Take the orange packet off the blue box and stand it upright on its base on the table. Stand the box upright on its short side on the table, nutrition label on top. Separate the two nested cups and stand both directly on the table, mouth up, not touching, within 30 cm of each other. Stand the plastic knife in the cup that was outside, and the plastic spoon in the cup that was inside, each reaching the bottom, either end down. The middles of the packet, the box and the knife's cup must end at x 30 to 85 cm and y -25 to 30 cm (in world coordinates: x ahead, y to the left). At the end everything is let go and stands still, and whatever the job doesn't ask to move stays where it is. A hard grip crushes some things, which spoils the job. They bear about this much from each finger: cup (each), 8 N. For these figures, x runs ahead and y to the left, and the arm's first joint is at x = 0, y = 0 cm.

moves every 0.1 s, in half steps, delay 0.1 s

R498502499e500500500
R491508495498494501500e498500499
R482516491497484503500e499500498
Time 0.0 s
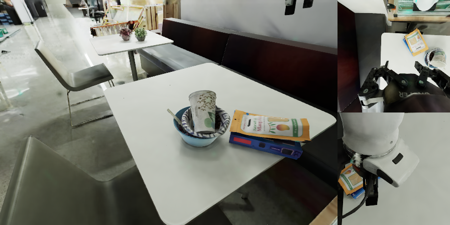C537 R594518391518598492417511446089e613430282

R469526485495474505500e497500497
R454536477494464507500e495500495
R443546472491456510500e493500494
R435554464491448512500e492500492
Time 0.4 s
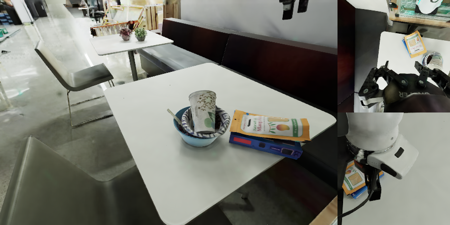C537 R589522388518598491425508434089e613430282

R431562456490440514500e491500489
R429568450488434513500e491500487
R431572442488430515500e490500485
R432576436488426515500e490500483
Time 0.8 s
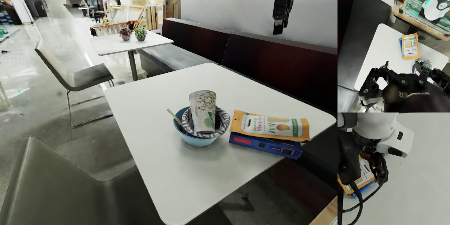C537 R578532381516598490450499414089e611429281

R436578431487422517500e489500480
R442580424487420517500e489500478
R447582419487418517500e490500477
R455582415487418517500e490500475
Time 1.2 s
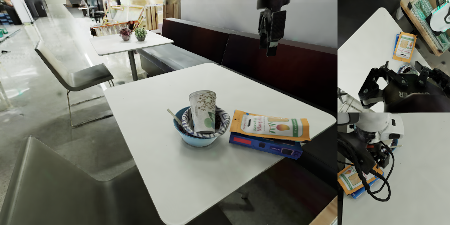C537 R569542372514598488483491402089e609429280

R462580411489418518500e491500473
R470578411490418516500e491500471
R478576411490420516500e490500468
R487572411490422516500e490502466
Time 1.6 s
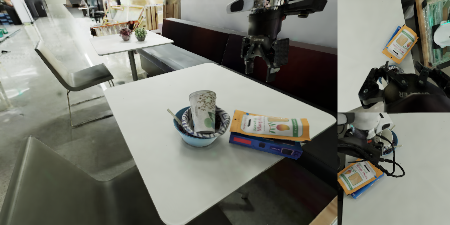C537 R562556358513598485525483405089e607430279

R494568414492424514500e492502467
R504562418492428514500e495502465
R510558424494432513500e495502464
R515552429494436513500e495502464
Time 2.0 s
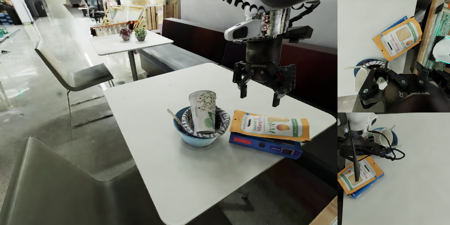C537 R560569343513598483563479425089e605430278

R519546437495440511500e495502464
R523538444497446510500e497502464
R523532452497452510500e499502465
R523526463498458508500e499502466
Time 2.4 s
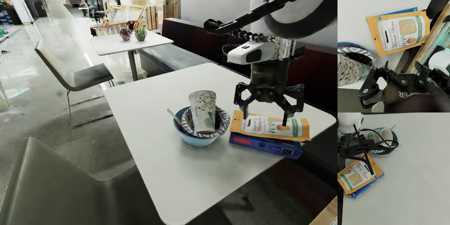C537 R562576334514597482580478445089e603430276

R520520470500466508500e500502469
R518514480500474506500e500502471
R513506489503482505500e503502474
R509500498503488505500e503502474
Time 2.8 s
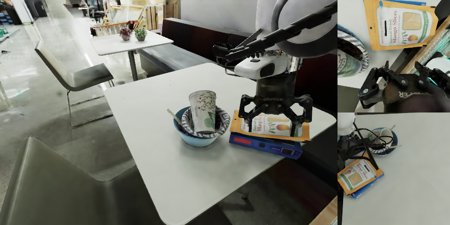C537 R565580329515597482589479459089e603430275

R505494503503494505500
R503492505503496505500
R503492505503498503500
R503494505
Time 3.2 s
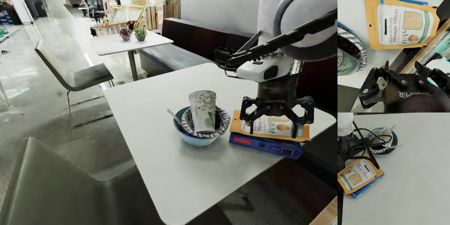C537 R565580328515597482590479462089e603430274

R503494503
R503496503
hold
hold
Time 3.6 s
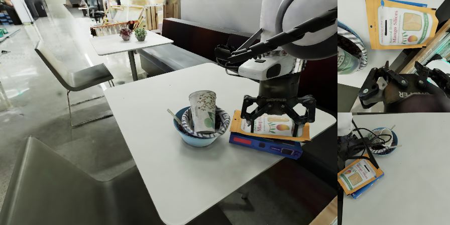C537 R566579329514598484591481462089e603430272

hold
hold
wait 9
R496532499
R496560501
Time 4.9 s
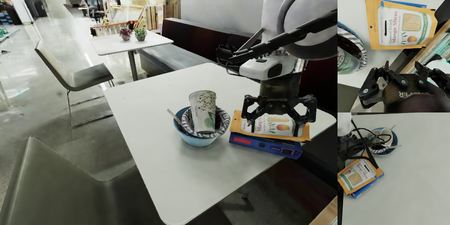C537 R566580329514598484591481462089e603430272

R497570497
R501586496
R499594496
R498596499498502499500
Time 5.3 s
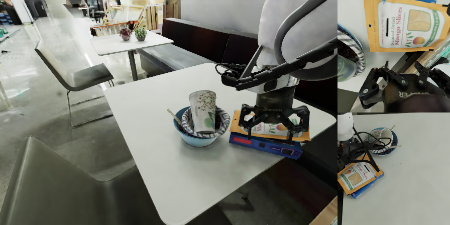C537 R566590330514598486591482463089e599431286

R496596499
R499572512499504504500
R503548528500504506500
R508528548504506507500
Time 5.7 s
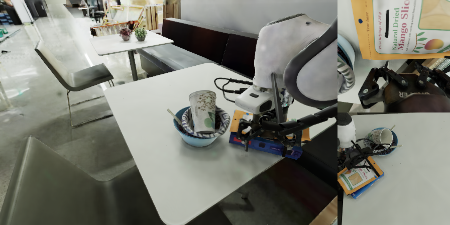C537 R567600330512598486592483464089e597434302

R512516561508508508500
R516510571512510508500
R519510574514510508500
R521510576516512509500
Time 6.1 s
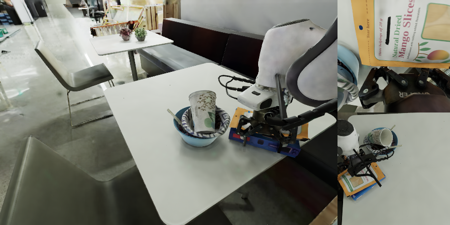C537 R568603338506599489591490460089e599437310

R523512575516514509500
R521512574514514508500
R522512572511514505500
R520510572508514502500
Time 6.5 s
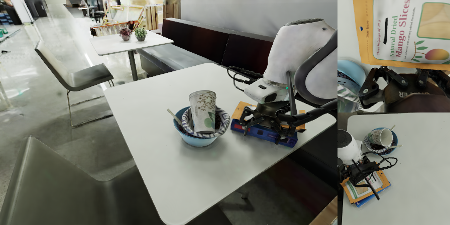C537 R573604350500600497589499454089e601438314

R519508574506514500500
R521506574504514499500
R528506574502514499500
R534506573501516498500
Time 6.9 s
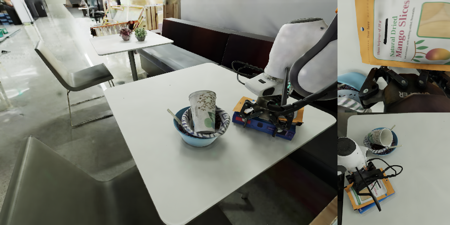C537 R576604360499600501585501448089e603440318

R536506572499514498500
R539506571497514497500
R538506568495512497500
R536506566495510497500
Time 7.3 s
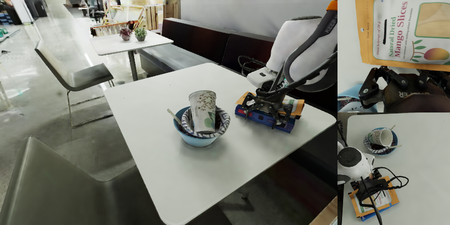C537 R581604370498600502580503441089e606442321

R535506563495510497500
R534506557495510497500
R532506552493508496500
R522506535493504496500
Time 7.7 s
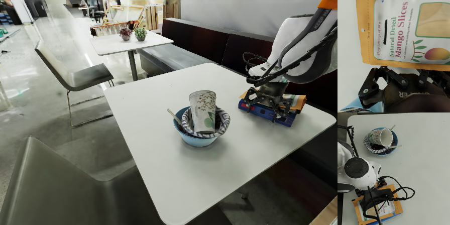C537 R586604378498600503577503436089e608443324

R511506520495502497500
R495506495495500497500
R482504476495498497500
R475490468495498497500
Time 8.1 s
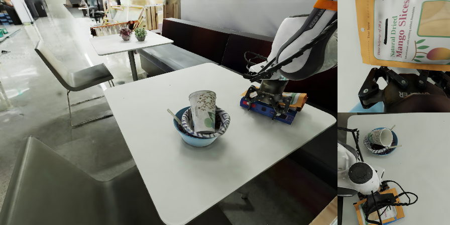C537 R587605381498600502576502435089e609444325

R473476464
R480446466
R491418471497502495500
R500394475497502495500
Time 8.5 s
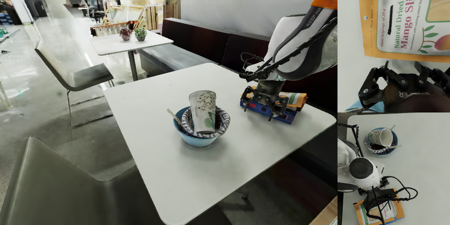C537 R582603379497600501576503435089e608443323

R511382476498500493500
R517410476498498493500
R519440474498498493500
R517470474498498493500
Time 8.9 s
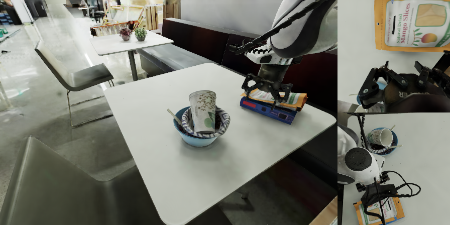C537 R581590379497600501575503434089e607436311

R515488475495498495500
R512494478495498495500
R509494482495498497500
R508490488
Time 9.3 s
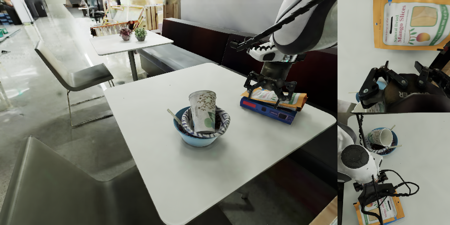C537 R582589377498600500576501435089e607435307

R506490493
R503492497
R501496498
hold
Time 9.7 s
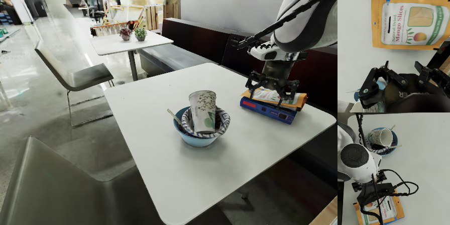C537 R583587376500600500576500435089e607434306

hold
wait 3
R509486498501516498500
R518470495501530498500
R529454491499544496500
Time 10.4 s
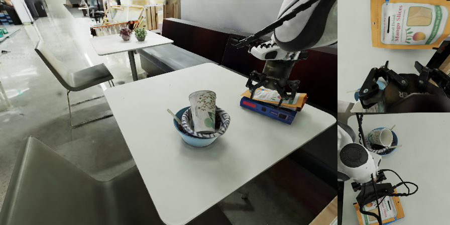C537 R584587376499600499573500432089e606434303

R538444490502552494500
R544440489502554492500
R547442488502556492500
R553446487502556492500
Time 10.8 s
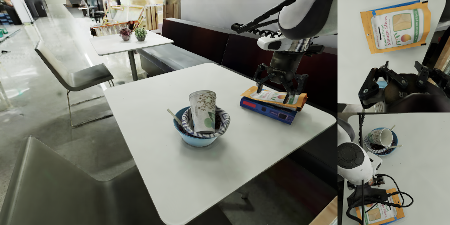C537 R588580375501600498558498419089e606432297

R557450488502558494500
R561454488503558495500
R565458489503558495500
R567464489503558495500
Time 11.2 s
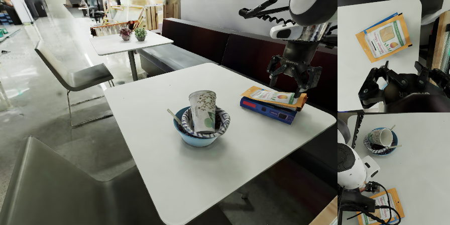C537 R597573373503600498532497405089e605430287

R569468492503558495500
R570474492503558497500
R572478493503558497500
R574486493503558497500
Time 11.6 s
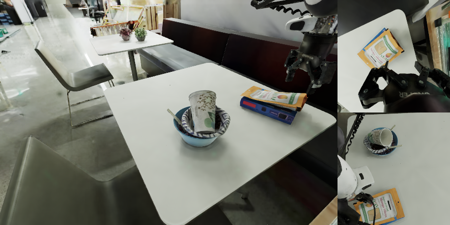C537 R607569372504600498506498400089e604430282

R574492495502558499500
R574500495504558499500
R571508497504558499500
R569518498504558501500
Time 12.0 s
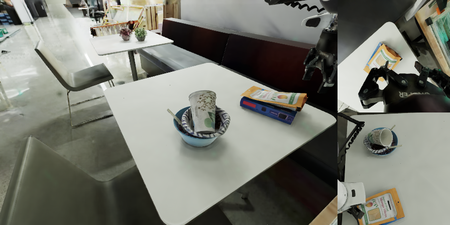C537 R616569371504600498483498402089e605430281

R566526501506558502500
R557540505506556502500
R547548509506552502500
R536550512506544502500
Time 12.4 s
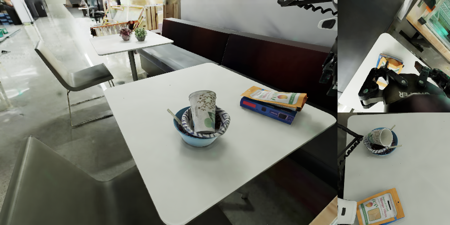C537 R626572369502600498455499411089e606430283

R527548514504536501500
R521542514504530501500
R517536515504526501500
R515532514504522501500
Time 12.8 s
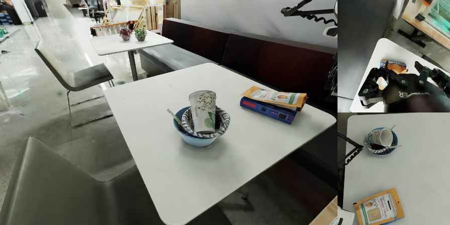C537 R629577368500600498443498418089e609430289

R514530516504520499500
R514528516504520499500
R515528514504520499500
R515524514504516499500
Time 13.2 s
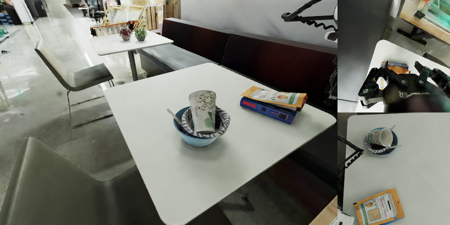C537 R630580368500600498438498422089e611431292

R513520514504512499500
R510514515504508499500
R508510515504508499500
R508508517504508499500
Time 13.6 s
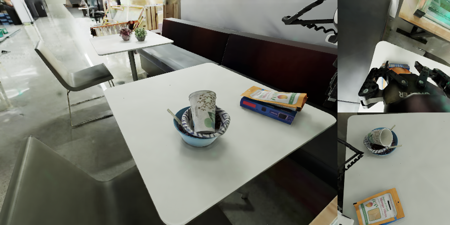C537 R631582368499600498436498423089e612431294

R506508516504508499500
R505508512502506499500
R502506509
R500504506
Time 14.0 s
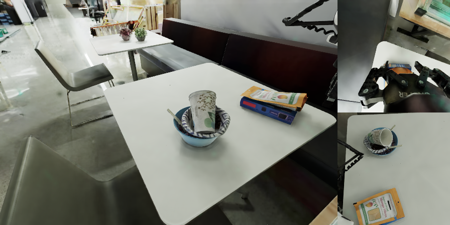C537 R632582369499600500433499426089e613431295

R500500506
R498498506
R499498504
hold
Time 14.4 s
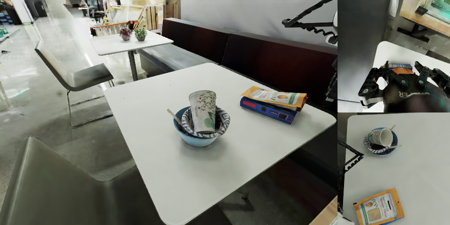C537 R632583371500600500433500426089e613431296

hold
hold
hold
R501530496
R501560496
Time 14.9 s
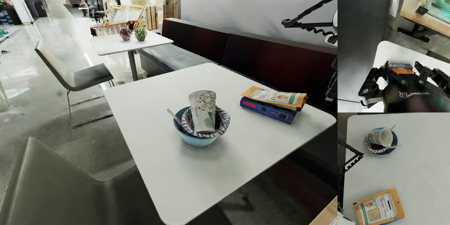C537 R632583371500600500433500425089e614432297

R501572496
R499590496
R499598496
R500578500
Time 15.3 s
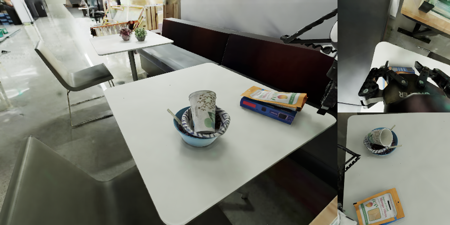C537 R632592370501600499434500425089e618434304

R494572509
R490566516
R478546527
R468528533
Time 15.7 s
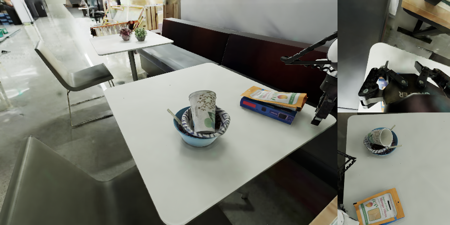C537 R631603370500600499433499425089e623440316

R462514540
R462504541
R457500538502506501500
R452500533500512500500
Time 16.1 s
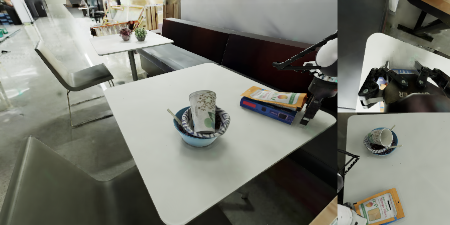C537 R626605375500600500433500425089e622442321

R443500528500522500500
R433500525498530499500
R426500528498538499500
R426500530498540501500
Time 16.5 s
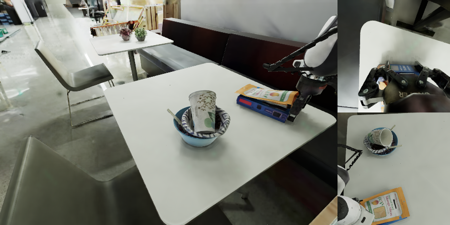C537 R618605379500600501426501432089e618443323

R427500532498542501500
R432500536496542501500
R436502539496544501500
R437502543496544501500
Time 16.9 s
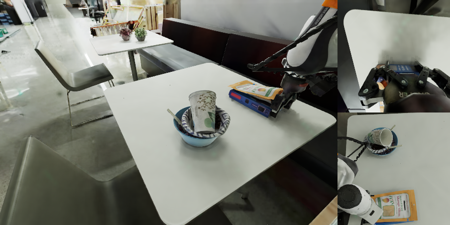C537 R605605385501600501413501450089e611444325

R438502545496544501500
R439504548496544501500
R443504551495544503500
R446504556495544503500
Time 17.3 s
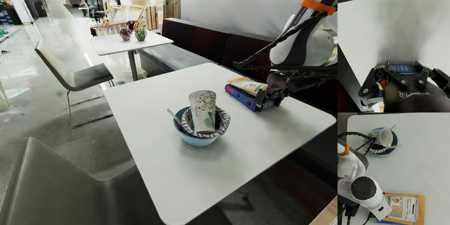C537 R596604392501600502405501470089e605446327

R449504559495544503500
R452504562496542501500
R454506564496542501500
R456506565496544501500
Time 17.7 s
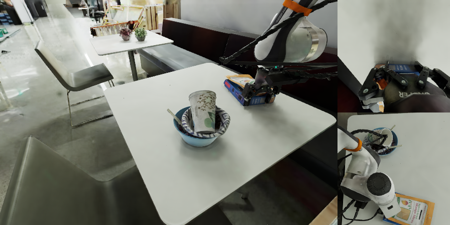C537 R589604402501600502401501490089e600449330

R459508568495544503500
R461508568495544503500
R467508570493544502500
R470508573493544502500
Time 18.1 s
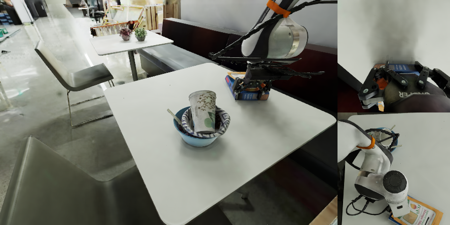C537 R584604410501600502400501508089e596453333

R471508575495544503500
R475510576495542503500
R480510575495542503500
R482510576495542505500
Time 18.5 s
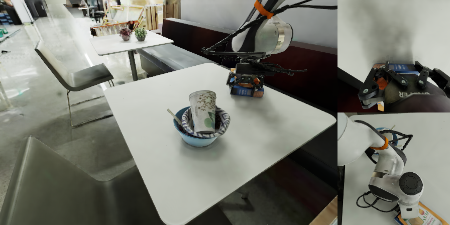C537 R581604423501600502405501531089e592458338

R485510577495542505500
R488510574495540505500
R490512553493530502500
R492512545493526502500
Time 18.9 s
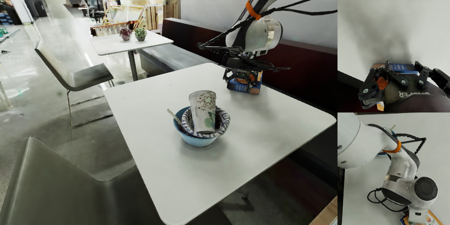C537 R580604434502600502412500548089e590464342

R492512537495524505500
R494510536495524505500
R495508526495518505500
R497508520495516505500
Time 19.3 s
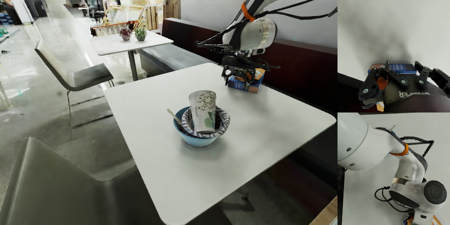C537 R580604440502600502417500556089e589468344

R493508517495514505500
R494508515495514505500
R494506515493514504500
R496506515493514504500
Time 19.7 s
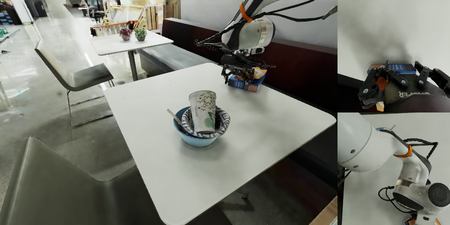C537 R581604443502600502421500561089e589470345

R496506514495512505500
R496508507495510505500
R494508500495506505500
R493508496494504507500
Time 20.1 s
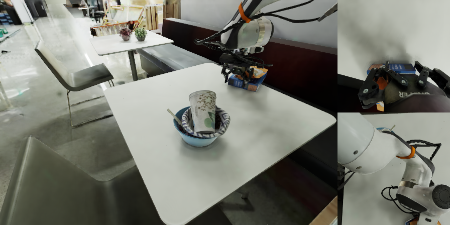C537 R581604445502600502423500564089e589471346

R493506494494504507500
R493506494494504507500
R495504495495502505500
R497504497
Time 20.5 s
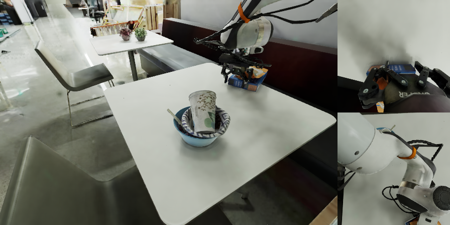C537 R580605445501600501425500566089e588472347

hold
hold
hold
hold
